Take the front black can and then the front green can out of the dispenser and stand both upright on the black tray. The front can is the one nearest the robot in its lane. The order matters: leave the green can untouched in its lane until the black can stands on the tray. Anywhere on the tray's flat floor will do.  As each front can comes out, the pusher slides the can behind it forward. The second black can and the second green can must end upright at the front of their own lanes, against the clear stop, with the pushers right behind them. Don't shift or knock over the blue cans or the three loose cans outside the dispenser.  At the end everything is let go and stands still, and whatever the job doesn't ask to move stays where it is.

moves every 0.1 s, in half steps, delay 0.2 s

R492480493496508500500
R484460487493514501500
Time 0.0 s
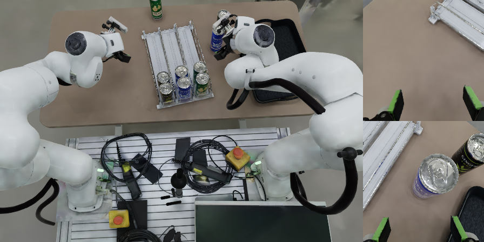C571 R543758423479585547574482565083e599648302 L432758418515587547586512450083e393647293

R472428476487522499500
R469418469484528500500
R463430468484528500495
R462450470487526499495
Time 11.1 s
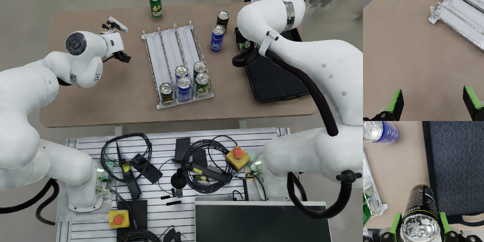C571 R566731406500600500600500510053e601648293 L432758418515587547586512450083e393647293

R553526536500492500490
R556524535501492498490
R556524535501494498490
R551526535500494500490
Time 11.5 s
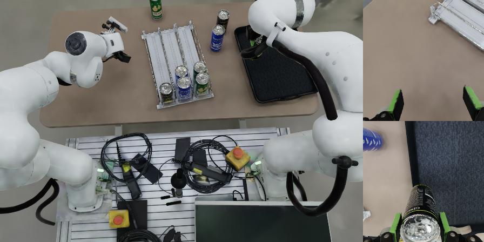C571 R576735413500600500599500515053e601648297 L432758418515587547586512450083e393647293

R551528535498492499490
R541532529498492499490
R533534523500494500490
R524536515
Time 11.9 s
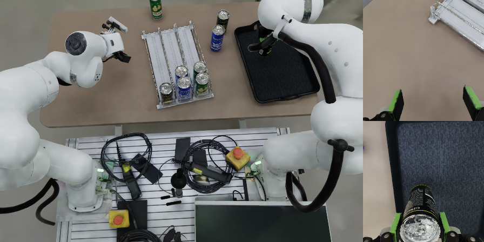C571 R587741420500600500598500520053e601648303 L432758418515587547586512450083e393647293

R519536511
R510534508
R506530506
R504518502
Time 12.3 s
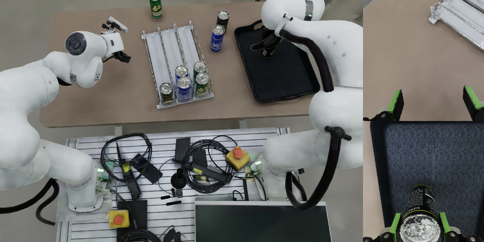C571 R592749423500600500598500522053e601648308 L432758418515587547586512450083e393647293

R502516501
R502516501
R500518500
R499516502
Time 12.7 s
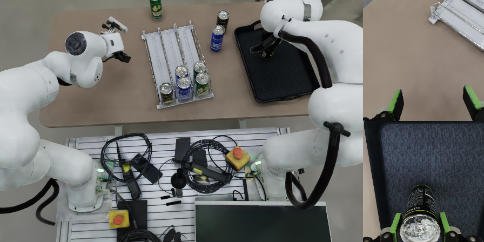C571 R592753423500600500598500522053e601648310 L432758418515587547586512450083e393647293

R500512500
R500512500
R500514500
R499516502
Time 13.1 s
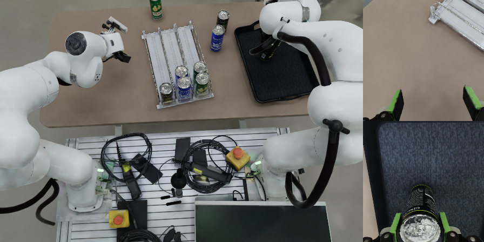C571 R592755423500600500598500522053e600648311 L432758418515587547586512450083e393647293

R500512500
R500506500
R500504500
R500504500
